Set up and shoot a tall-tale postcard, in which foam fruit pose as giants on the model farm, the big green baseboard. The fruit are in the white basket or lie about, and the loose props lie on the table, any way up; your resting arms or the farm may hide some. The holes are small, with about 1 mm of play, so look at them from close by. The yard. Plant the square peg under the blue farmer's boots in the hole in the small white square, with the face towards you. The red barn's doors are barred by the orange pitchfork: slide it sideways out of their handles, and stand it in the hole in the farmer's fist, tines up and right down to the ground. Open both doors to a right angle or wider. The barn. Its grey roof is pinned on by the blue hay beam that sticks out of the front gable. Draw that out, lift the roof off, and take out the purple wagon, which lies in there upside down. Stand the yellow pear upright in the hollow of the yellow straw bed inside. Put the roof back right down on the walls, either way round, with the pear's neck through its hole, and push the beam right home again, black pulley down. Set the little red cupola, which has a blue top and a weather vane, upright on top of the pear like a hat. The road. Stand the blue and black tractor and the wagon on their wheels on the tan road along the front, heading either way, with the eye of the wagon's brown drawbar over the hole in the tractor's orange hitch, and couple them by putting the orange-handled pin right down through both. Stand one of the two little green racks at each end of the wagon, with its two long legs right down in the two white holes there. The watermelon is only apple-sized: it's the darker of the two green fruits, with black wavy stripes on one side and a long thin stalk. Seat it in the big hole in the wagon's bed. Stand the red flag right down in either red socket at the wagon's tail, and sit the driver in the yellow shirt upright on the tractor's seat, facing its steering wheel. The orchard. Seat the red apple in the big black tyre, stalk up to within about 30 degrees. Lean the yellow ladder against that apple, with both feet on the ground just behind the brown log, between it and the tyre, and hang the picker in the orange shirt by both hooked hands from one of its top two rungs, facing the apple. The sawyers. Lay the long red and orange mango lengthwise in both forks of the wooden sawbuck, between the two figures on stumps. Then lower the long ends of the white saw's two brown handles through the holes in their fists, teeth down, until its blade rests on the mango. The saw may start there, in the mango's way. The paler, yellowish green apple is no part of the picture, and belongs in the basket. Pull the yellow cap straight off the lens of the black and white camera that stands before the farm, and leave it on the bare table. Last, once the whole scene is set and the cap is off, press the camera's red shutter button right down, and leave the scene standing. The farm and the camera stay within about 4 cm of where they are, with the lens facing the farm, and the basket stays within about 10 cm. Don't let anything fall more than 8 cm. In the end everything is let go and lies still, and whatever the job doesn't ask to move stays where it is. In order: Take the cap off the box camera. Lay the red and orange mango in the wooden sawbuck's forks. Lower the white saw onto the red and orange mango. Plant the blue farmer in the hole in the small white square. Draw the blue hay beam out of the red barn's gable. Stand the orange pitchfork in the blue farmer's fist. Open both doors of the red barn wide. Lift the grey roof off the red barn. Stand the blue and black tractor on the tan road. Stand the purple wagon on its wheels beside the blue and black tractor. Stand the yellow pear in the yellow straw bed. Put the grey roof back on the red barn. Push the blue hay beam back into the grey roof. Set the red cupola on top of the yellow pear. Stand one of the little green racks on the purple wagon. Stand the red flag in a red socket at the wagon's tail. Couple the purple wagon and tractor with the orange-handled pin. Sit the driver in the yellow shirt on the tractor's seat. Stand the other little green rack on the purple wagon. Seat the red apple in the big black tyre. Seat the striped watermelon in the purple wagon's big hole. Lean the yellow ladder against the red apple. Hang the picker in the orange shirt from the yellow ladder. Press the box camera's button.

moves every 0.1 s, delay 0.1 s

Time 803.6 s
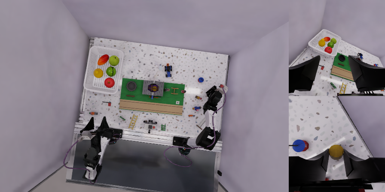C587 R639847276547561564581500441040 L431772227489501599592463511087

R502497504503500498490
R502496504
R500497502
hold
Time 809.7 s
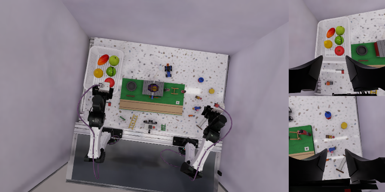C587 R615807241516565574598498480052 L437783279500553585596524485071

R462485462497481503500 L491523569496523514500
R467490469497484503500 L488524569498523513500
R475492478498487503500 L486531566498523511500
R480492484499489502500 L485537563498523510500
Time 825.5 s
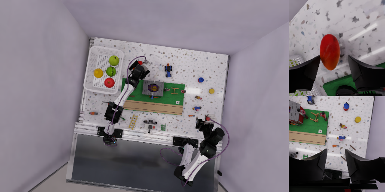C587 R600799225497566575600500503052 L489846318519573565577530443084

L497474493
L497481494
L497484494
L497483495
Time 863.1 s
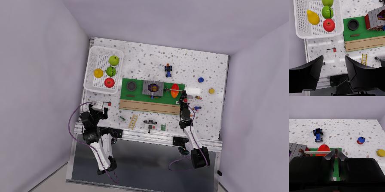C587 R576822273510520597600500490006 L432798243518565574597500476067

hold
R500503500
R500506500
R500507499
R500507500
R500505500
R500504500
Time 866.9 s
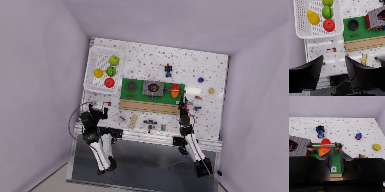C587 R574818263509521597600500490019 L432798243518565574597500476067

R500498501
R500498501
R500498501
R503504501497499495505
R506510501492499489505
R512519500484497479510
R516525500478494470507
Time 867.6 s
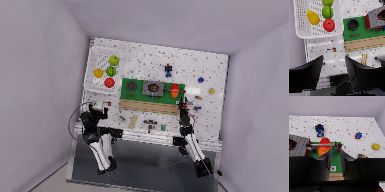C587 R575819262510524597600497491024 L432798243518565574597500476067

R521527499473491464512
R524529496469488461508
R524529492466485460513
R523529488464482461508
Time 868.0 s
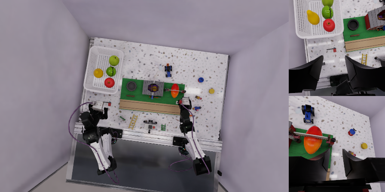C587 R581826262515541590594466500037 L432798243518565574597500476067

R523527485463480462510
R524526482462478464505
R523523481461476466500
R522520479460474468500
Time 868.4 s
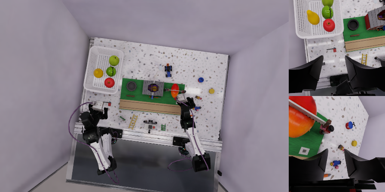C587 R588832259521562576576441528048 L432798243518565574597500476067

R521517478459472471500
R520515476458471474500
R520513474458470477500
R518512471457469479500
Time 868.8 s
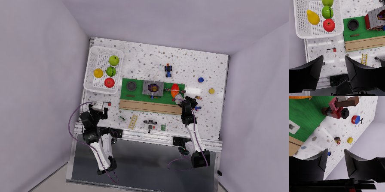C587 R595835254526579556549439563048 L432798243518565574597500476067

R516510469456467483500
R515508468455466485500
R513506468456467489500
R511505468456468492500
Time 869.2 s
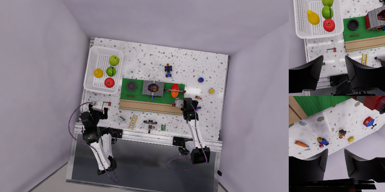C587 R600836248530590533519461590048 L432798243518565574597500476067

R508507470461472496500
R506509472466475498500
R503515477475482500500
R500519482482488501500
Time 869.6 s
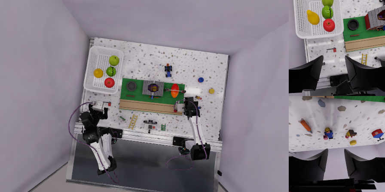C587 R603837244531594513495489599048 L432798243518565574597500476067

R499520488487493502500
R499520488490495502500
R499518487491496502500
R499514488492497502500
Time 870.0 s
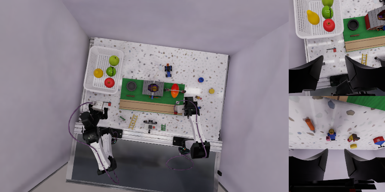C587 R603840242531595508488496599048 L432798243518565574597500476067

R499511490493498502500
R499510491493498502500
R499510490493498502500
R499510490492498502500
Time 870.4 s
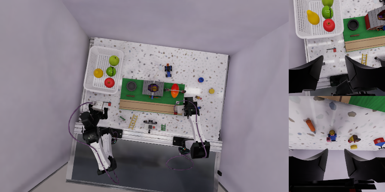C587 R603841242531595507488496599048 L432798243518565574597500476067

R499509490493498502500
R500506492495499501500
R500503492496499501500
R500501495
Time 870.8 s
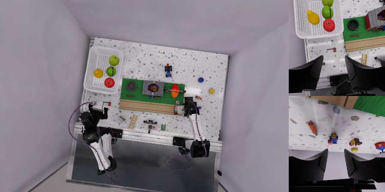C587 R603843241529596504486500599048 L432798243518565574597500476067

R500500497
R500499498
hold
hold
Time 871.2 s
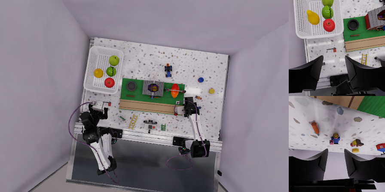C587 R603843240529596502486502599048 L432798243518565574597500476067

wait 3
R501506501502501499500
R503511501
R503512501502501499500
R503510504503501499500
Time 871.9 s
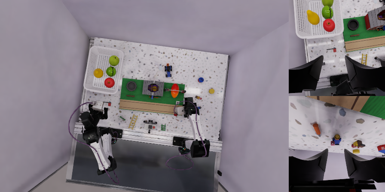C587 R603845239529596501486503599048 L432798243518565574597500476067

R502508506504501499500
R502508506504501499500
R502509505503501499500
R502509505503501499500
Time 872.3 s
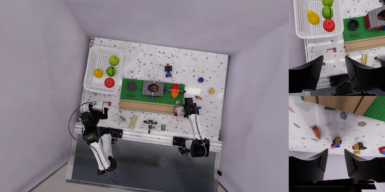C587 R603847239529596502486502599048 L432798243518565574597500476067

R502509505503501499500
R502509505503501499500
R502510505503501499500
R502509505502501499500
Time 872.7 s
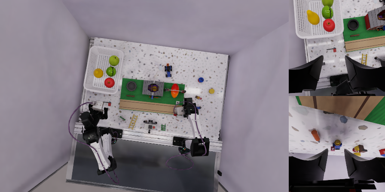C587 R603850239529596502486502599048 L432798243518565574597500476067

R502507505
R502504505503501499500
R502502505503501499500
R502501504503501499500
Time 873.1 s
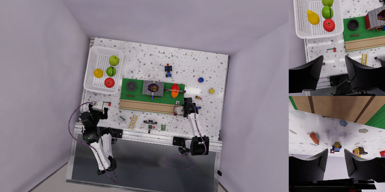C587 R603851239529596502486502599048 L432798243518565574597500476067

R502500504502501499500
R502500504
R501500503
R501500503
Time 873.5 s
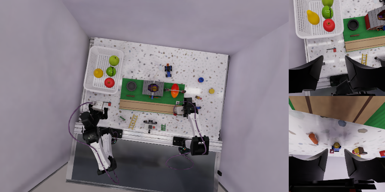C587 R603852239529596503486501599048 L432798243518565574597500476067

hold
hold
hold
hold
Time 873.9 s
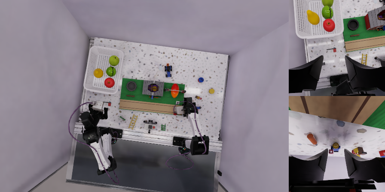C587 R603852240529596503486501599048 L432798243518565574597500476067

R500502500
R500505500
R500508500
R500508499
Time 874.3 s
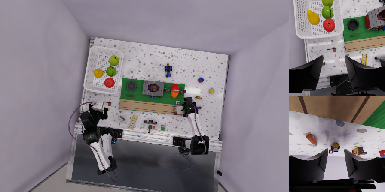C587 R603852240530595503486501599048 L432798243518565574597500476067

R499508498
R499508499
R499507499
R499505499
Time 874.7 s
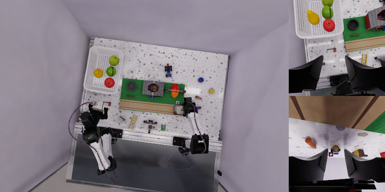C587 R603854240530595503487501599048 L432798243518565574597500476067

R499502499
hold
hold
hold
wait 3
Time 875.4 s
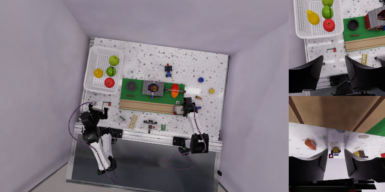C587 R603855240530595503487501599048 L432798243518565574597500476067

hold
hold
R500500500501500499469
R500500500501500499469
R500500500501500500477
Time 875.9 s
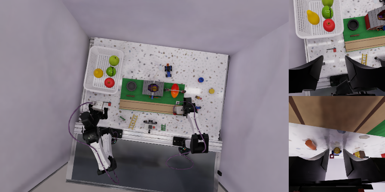C587 R604855240530595503487501599037 L432798243518565574597500476067

R500499500501500500483
R500499500500500500483
R500499500500500500483
R500489500
R500479501
R500471501
R500465503
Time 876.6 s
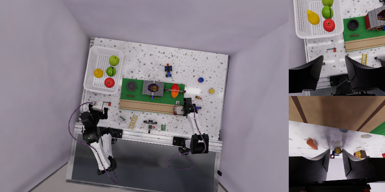C587 R604854239531595502487502599035 L432798243518565574597500476067

R500466505
R500471503
R500478500
R500482500
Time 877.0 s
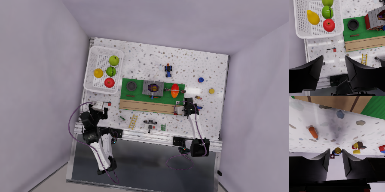C587 R604847239531595504487500599035 L432798243518565574597500476067

R500485502
R500487504
R499488505
R499489506
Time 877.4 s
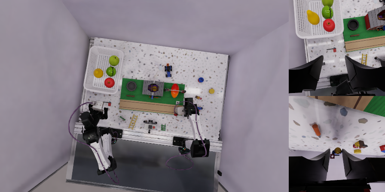C587 R604846238531595502487502599035 L432798243518565574597500476067

R499489506
R500489506
R500490506
R500494503
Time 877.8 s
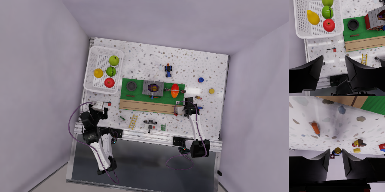C587 R604844239531595503487501599035 L432798243518565574597500476067

hold
hold
hold
hold
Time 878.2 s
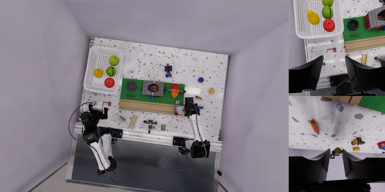C587 R604843240531595503487501599035 L432798243518565574597500476067

hold
R497498503506505500490
R495495506512509500490
R490491511523518501490
R486488515532524502490
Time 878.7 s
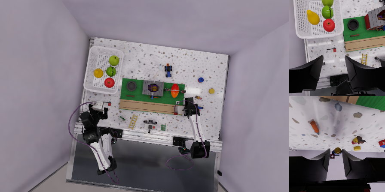C587 R603841240530595506492496600035 L432798243518565574597500476067

R482490516537529506490
R482492517539532509490
R480492518540533513490
R479491520541533516490
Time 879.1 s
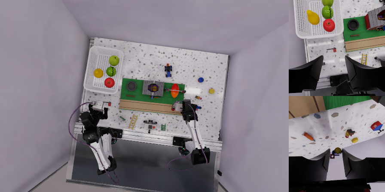C587 R598837243530591529517465592035 L432798243518565574597500476067

R476489519541532520490
R475487519541532524490
R473485519541531527490
R472483519540530530490
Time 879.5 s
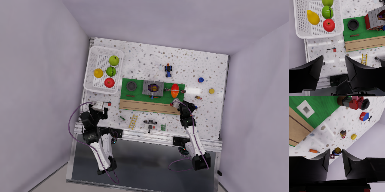C587 R591833246526582551548443566035 L432798243518565574597500476067

R470484518539528533490
R469484518538526536490
R468488517537525539490
R467490518537524540490
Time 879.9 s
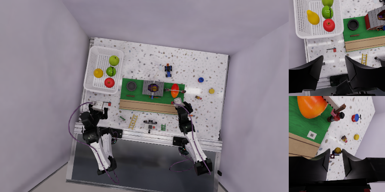C587 R583829248519568570577445532035 L432798243518565574597500476067

R468492517535521541490
R469492516534519541490
R475491515530516537490
R478490514527513533490
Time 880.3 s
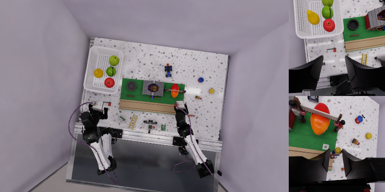C587 R574831249513554583595470505035 L432798243518565574597500476067

R485495514521510524490
R490501512516507516490
R494503510512504510490
R496505508509502506490
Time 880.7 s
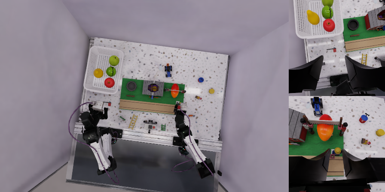C587 R570832251510544589599490493035 L432798243518565574597500476067

R496502506507501504490
R497499506506501503490
R497498505506501503490
R498499504505501502490
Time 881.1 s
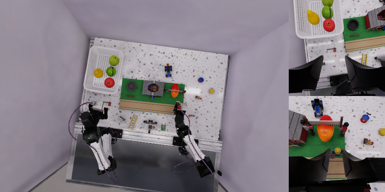C587 R570833252510542590599493492035 L432798243518565574597500476067

R498500504504501502490
R498501503504501501490
R498500503503501501490
R498498503504500501490
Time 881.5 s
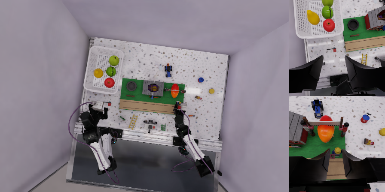C587 R569834252510541591599494492035 L432798243518565574597500476067

R499494504504500502490
R500495503503500501490
R500497501
hold
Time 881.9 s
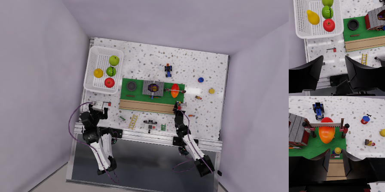C587 R569833253510538592600495491035 L432798243518565574597500476067

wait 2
R501505499
R501509499
R501512499
R501511500
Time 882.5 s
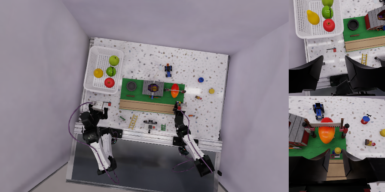C587 R569834253510538592600495491035 L432798243518565574597500476067

R500508501
R500506501
R500506501
R500507501
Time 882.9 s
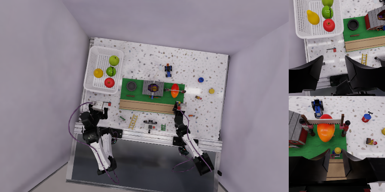C587 R569837252510538592599495491035 L432798243518565574597500476067

R500506501
R500505501
R500504501
R500503501
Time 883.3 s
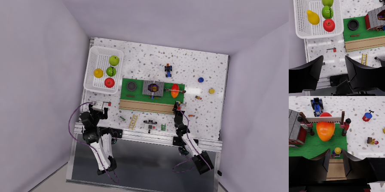C587 R569839253510538592600495491035 L432798243518565574597500476067

R500502500
hold
R501502500
hold
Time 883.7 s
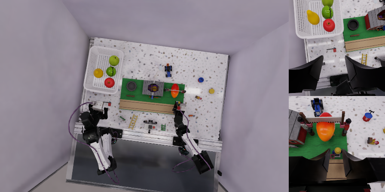C587 R569839253510538592600496491035 L432798243518565574597500476067

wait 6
R500502500
R500503500
R500505500500501500490
R499505500
R500504500
